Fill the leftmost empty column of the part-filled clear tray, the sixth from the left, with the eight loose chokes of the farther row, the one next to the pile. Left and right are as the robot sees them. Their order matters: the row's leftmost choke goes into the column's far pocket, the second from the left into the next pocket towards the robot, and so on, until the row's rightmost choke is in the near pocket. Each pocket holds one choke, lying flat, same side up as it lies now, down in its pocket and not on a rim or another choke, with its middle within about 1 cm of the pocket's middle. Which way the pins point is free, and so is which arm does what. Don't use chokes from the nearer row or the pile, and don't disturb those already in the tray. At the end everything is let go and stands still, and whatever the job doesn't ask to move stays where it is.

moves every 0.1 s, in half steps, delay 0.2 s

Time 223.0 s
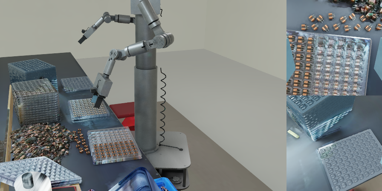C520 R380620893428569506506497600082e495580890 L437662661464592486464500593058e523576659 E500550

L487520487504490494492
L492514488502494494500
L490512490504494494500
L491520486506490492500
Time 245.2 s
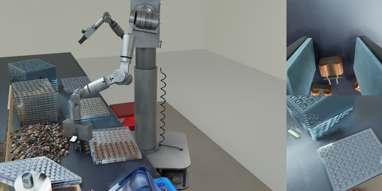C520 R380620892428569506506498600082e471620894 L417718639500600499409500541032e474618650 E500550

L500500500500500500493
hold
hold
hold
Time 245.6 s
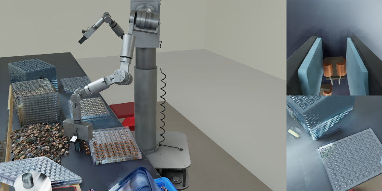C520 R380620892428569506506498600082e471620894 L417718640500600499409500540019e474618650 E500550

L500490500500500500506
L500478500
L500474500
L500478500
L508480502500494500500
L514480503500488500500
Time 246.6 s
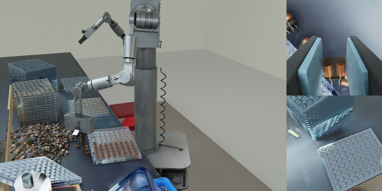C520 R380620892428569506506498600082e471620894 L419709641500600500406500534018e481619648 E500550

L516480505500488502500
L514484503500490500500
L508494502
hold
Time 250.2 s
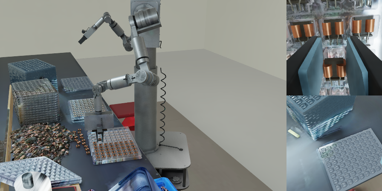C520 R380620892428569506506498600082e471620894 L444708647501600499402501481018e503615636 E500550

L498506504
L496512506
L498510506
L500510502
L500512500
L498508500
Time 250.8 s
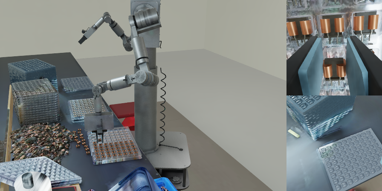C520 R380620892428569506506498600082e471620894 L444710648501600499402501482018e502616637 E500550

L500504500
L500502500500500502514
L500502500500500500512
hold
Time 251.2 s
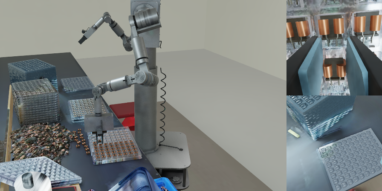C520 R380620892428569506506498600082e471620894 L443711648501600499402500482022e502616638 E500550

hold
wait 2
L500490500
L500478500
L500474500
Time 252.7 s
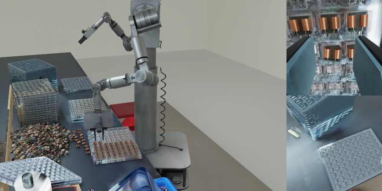C520 R380620892428569506506498600082e471620894 L441707647501600499403501478031e500616638 E500550

L382502511502462502500e392512552
L401494518502470502500e406502546
L435492517502480502500e439498531
L470494509502494500500e474498511
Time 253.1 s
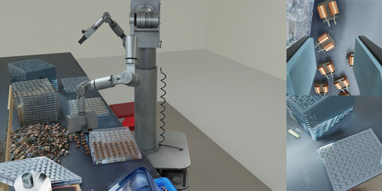C520 R380620892428569506506498600082e471620894 L420709647500600499413500451031e482619647 E500550

L494498502
hold
hold
hold
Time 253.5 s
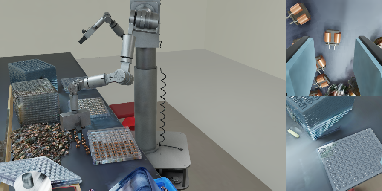C520 R381620893428569506506498600082e471620894 L413708649500600500416500446031e474618650 E500550

L500504500
L500506500
L500506500
L500506500
L500506500
L500506500
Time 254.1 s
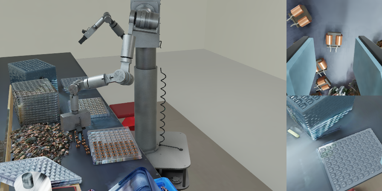C520 R381620893428569506506498600082e471620894 L413708649501600500416500446031e474619650 E500550

L500506500
L502506500
L500506500
L500504500
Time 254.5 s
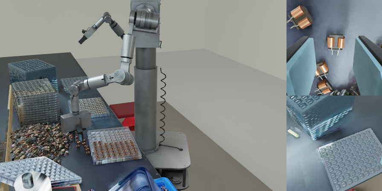C520 R381620893428569506506498600082e471620894 L414710649501600500416501446031e474619651 E500550

hold
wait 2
L498514498500506500500
L496524498500514500500
L496518500500512500500
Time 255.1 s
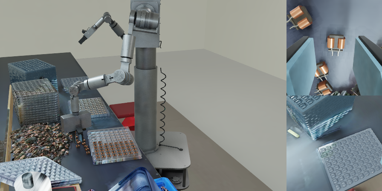C520 R381620893428569506506498600082e471620894 L414711648501600500415501447031e474619651 E500550

L498518500
L500524500
L500520500
L500514500
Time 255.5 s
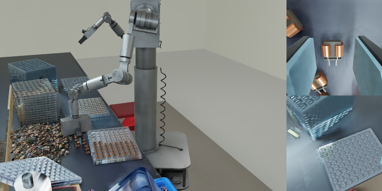C520 R381620893428569506506498600082e471620894 L413715648501600500412501453031e472618652 E500550

L500508500
L500506500
L500504500500500500483
L500502500500500500483
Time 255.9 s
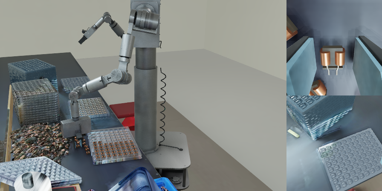C520 R381620893428569506506498600082e471620894 L413718648501600500412501453031e471618653 E500550

L500500500500498500493
hold
hold
hold
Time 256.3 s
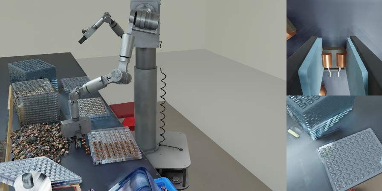C520 R381620893428569506506498600082e471620894 L413718648501600500412501453018e471618653 E500550

L500490500500500500506
L500478500
L500474500
L502478500
L508480500500506500500
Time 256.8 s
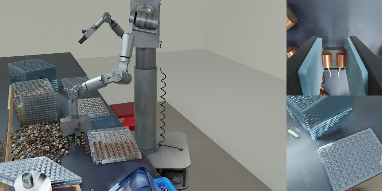C520 R381620893428569506506498600082e471620894 L412715649500600500412500453018e471618652 E500550

L514480501500512500500
L518480501500512500500
L516486501500508500500
L516486499500510500500
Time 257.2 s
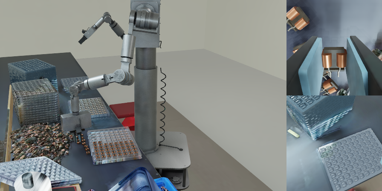C520 R381620893428569506506498600082e471620894 L413710649500600500410500457018e474618650 E500550

L518482499500512500500
L518480501500512500500
L514486501500510500500
L506494500
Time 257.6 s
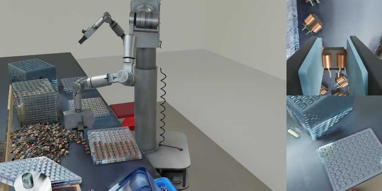C520 R380620893428569506506498600082e471620894 L417706650500600500406500465018e479618646 E500550

hold
hold
hold
L514504499e514504497
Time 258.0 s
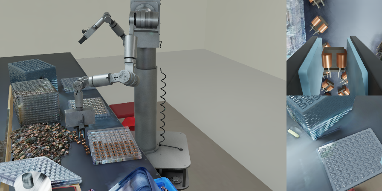C520 R380620893428569506506498600082e471620894 L419704650500600500405500468018e482618644 E500550

L550514498498502500500e548506488
L590520500496506500500e583504476
L616516505498508500500e605496471
L623508508500508498500e607488471
L607502511502506498500e587482476
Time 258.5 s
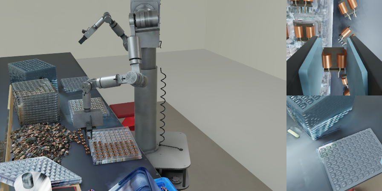C520 R381620893428569506506498600082e471620894 L432707650499600499404499471018e493618642 E500550

L571498511502504498500e557486483
L528500503e520496495
hold
hold
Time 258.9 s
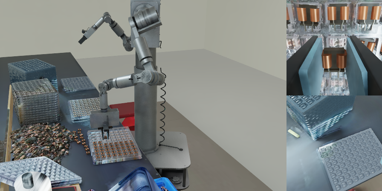C520 R380620892428569506506498600082e471620894 L451707652501600500403501475018e509615637 E500550

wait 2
L500502500
L500504500
L500506500
L500506500
L500506500
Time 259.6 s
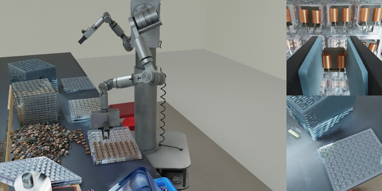C520 R380620892428569506506498600082e471620894 L451707652501600499403501475018e510615637 E500550

L500506500
L500506500
hold
hold
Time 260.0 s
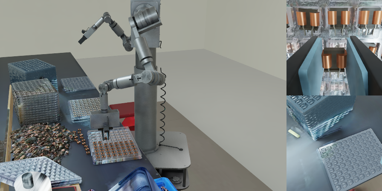C520 R380620892428569506506498600082e471620894 L451708651501600499403500474018e510615637 E500550

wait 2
L496508504
L490514506
L492508504
L496506502
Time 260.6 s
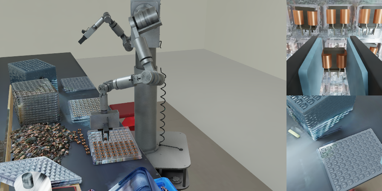C520 R380620892428569506506498600082e471620894 L451709651501600499403500474018e509616638 E500550

L500510500
L500508500
L500506500
L500504500500500500517
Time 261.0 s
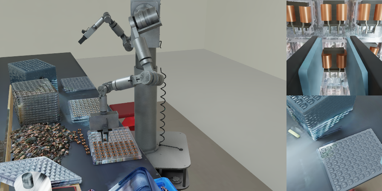C520 R380620892428569506506498600082e471620894 L450711652501600499403500474018e508617639 E500550

L500502500500500500517
L500500500500500500507
hold
hold
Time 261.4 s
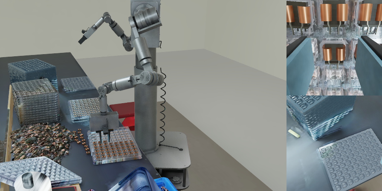C520 R380620892428569506506498600082e471620894 L450712652501600499403500474035e508617639 E500550

hold
L500490500
L500476500
L500474500
L500474500
L500472500
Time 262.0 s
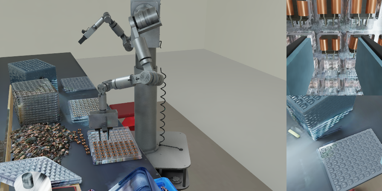C520 R380620892428569506506498600082e471620894 L449708653500600500403500475035e508616638 E500550

L500482500
L500494500
hold
hold
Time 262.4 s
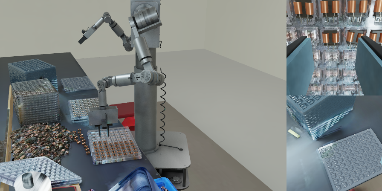C520 R380620892428569506506498600082e471620894 L449704653500600500403500475035e509615637 E500550

hold
L496502498500502500500e498502500
L488506497500508500500e492504504
L478508495498514502500e484508509
L466510493498518502500e477512513
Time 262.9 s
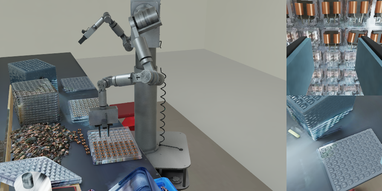C520 R380620892428569506506498600082e471620894 L449704652501600499403500477035e508615637 E500550

L458512492498524500500e465516517
L450512494498528500500e459516522
L442512496498532500500e453516524
L438510499500534500500e447516526
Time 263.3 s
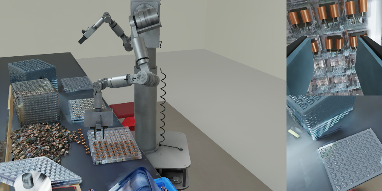C520 R380620892428569506506498600082e471620894 L442706650500600498400500493035e502617640 E500550

L436506501500536500500e447512528
L434506505500538500500e443510528
L436502511502538500500e443506528
L438498513502536500500e443502528
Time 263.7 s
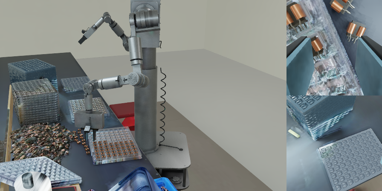C520 R380620892428569506506498600082e471620894 L429708650500600497402501521035e491620646 E500550

L443496514502534500500e445500526
L447494514502532500500e449496524
L455494514502530500500e455496522
L463494514502524500500e465496519
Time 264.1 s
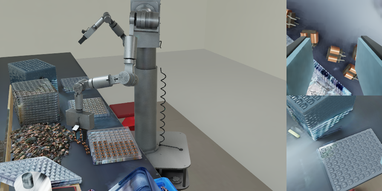C520 R380620892428569506506498600082e471620894 L417708652500600498412501547035e479621651 E500550

L472494511502516500500e475496513
L484496507500510500500e484498507
L494498502e494500502
hold
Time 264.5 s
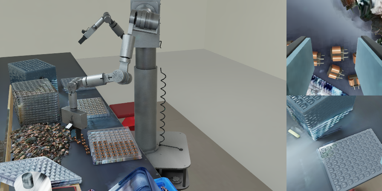C520 R380620892428569506506498600082e471620894 L410707655500600499420501561035e472620655 E500550

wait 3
L500504500
L500506500
L500506500
L500506500
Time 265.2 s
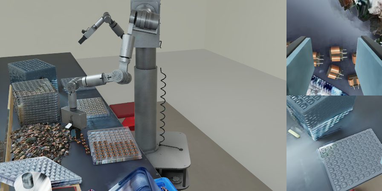C520 R380620892428569506506498600082e471620894 L410707655501600499421501561035e471620655 E500550

L500506500
L500506500
L500506500
L500506500
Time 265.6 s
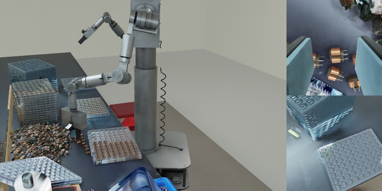C520 R380620892428569506506498600082e471620894 L410708655501600499421501561035e471620655 E500550

L500506500
hold
hold
hold
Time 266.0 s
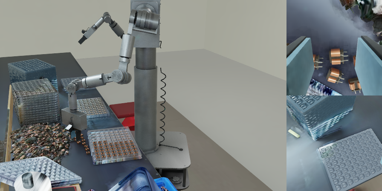C520 R380620892428569506506498600082e471620894 L410709655501600499421501561035e471620656 E500550

hold
L498512502
L494524504
L494526504
L498526502
L498526502
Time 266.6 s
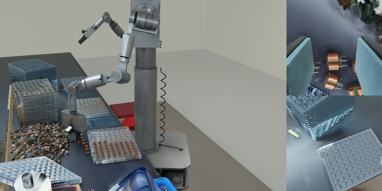C520 R380620892428569506506498600082e471620894 L409713656501600499421501561035e469620657 E500550

L500520500
L500514500
L500508500
L500504500
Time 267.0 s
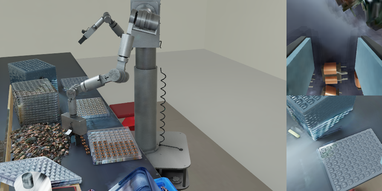C520 R380620892428569506506498600082e471620894 L409717656501600499421501561035e467619659 E500550

L506504502
L514504505
L510502508
L510504508
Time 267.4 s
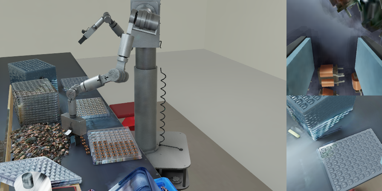C520 R380620892428569506506498600082e471620894 L408718656500600499421501562035e467620660 E500550

L502500506
L496498502
L496498500500500500481
L500500500500500500481
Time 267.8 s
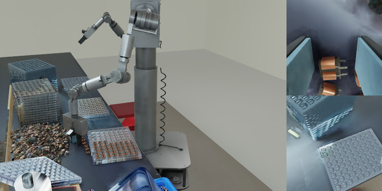C520 R380620892428569506506498600082e471620894 L410718658500600499421501562035e469621660 E500550

L500502500500500500492
hold
hold
hold
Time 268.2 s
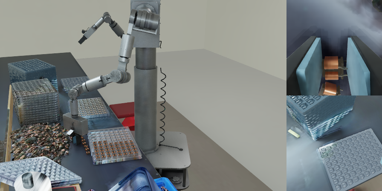C520 R380620892428569506506498600082e471620894 L410718658501600499421501562020e469621660 E500550

L500488500500500500506
L500476500
L500476502
L500478500
L508480498500504500500
L516482497500510500500
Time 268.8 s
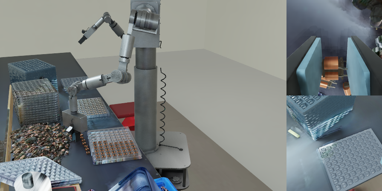C520 R380620892428569506506498600082e471620894 L409714659500600499422500562020e470621659 E500550

L518482497500512500500
L518482499500512500500
L516484499500510500500
L516484497500512500500
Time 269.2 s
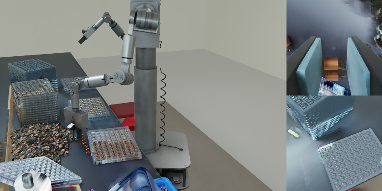C520 R380620892428569506506498600082e471620894 L412708658500600499426500567020e474621655 E500550

L516482497500512500500
L518482497500512500500
L518482497500514500500
L516486499500510500500
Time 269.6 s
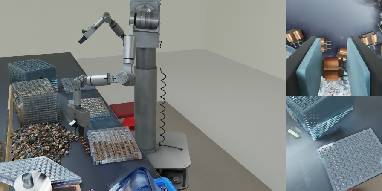C520 R380620892428569506506498600082e471620894 L415704658500600499432500573020e478621652 E500550

L508494500
hold
hold
hold
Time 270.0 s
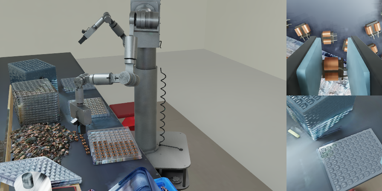C520 R380620892428569506506498600082e471620894 L418702658500600499436500577020e481621650 E500550

L510506498500504500500e510502496
L538514492498512500500e535504486
L573524485498520500500e567504477
L601526483498530500500e591498470
L615522485498534498500e601490465
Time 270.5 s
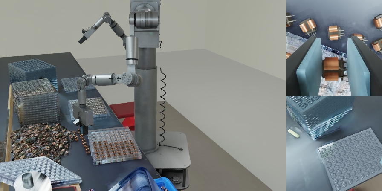C520 R380620893428569506506498600082e471620894 L423703657499600499442501582020e487621648 E500550

L618514491500536496500e597480466
L608506499502534498500e589474468
L588500502502526498500e571474475
L554498502500516498500e541484484
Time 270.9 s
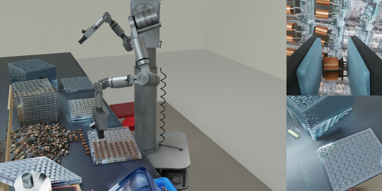C520 R380620893428569506506498600082e471620894 L446707655499600499465501594020e506618641 E500550

L522500501e516494493
L504500500
hold
hold
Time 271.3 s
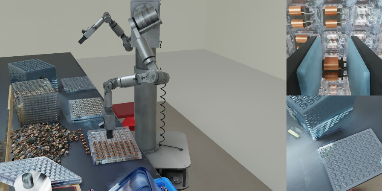C520 R380620892428569506506498600082e471620894 L456707655500600499475501597019e515615638 E500550

hold
L500504500
L500506500
L500506500
L500506500
L500506500
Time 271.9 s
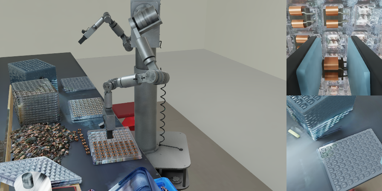C520 R380620892428569506506498600082e471620894 L456707655500600499475501597020e515615638 E500550

L500504500
L500504500
hold
hold
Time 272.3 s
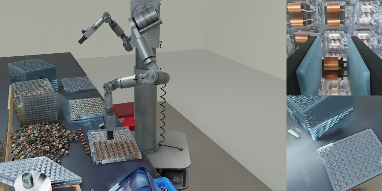C520 R380620892428569506506498600082e471620894 L457708655500600498475502597020e515615638 E500550

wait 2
L490504500
L480506499
L478504499
L488508499
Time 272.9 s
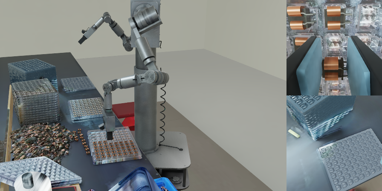C520 R380620892428569506506498600082e471620894 L456709654500600498475502597020e514616638 E500550

L496512500
L500510500
L500508500
L500506500
